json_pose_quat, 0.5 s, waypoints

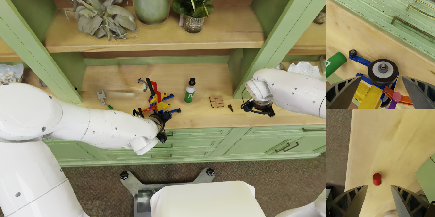R 494 -443 74, 18 -45 -87, 95 32 3, 39. L 464 49 60, 59 -24 -77, -27 84 -47, 64. Camera 85 53 809, 50 -2 -87, -5 -100 0
{"right": {"position": [0.494, -0.443, 0.074], "rotation": [0.211, 0.566, 0.786, -0.135], "gripper": 0.039}, "left": {"position": [0.464, 0.049, 0.060], "rotation": [0.275, -0.207, 0.918, -0.195], "gripper": 0.064}}

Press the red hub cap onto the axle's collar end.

{"right": {"position": [0.496, -0.461, 0.053], "rotation": [0.213, 0.555, 0.791, -0.147], "gripper": 0.040}, "left": {"position": [0.464, 0.048, 0.060], "rotation": [0.274, -0.207, 0.919, -0.195], "gripper": 0.063}}
